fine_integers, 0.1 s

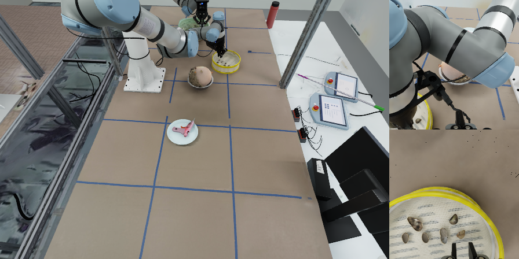R 538 228 73, 14 13 -98, -70 72 0, 21. L 391 245 269, 5 -71 -71, -100 -7 0, 0. Camera 422 -1139 995, -3 58 -82, 100 6 0
53752,22752,7294,-11188,27454,1039,2144,39105,24524,26873,18327,-17031,7636,0

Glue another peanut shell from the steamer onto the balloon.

53704,22861,7315,-11268,27438,1090,2179,39082,24511,26855,18329,-17026,7636,4
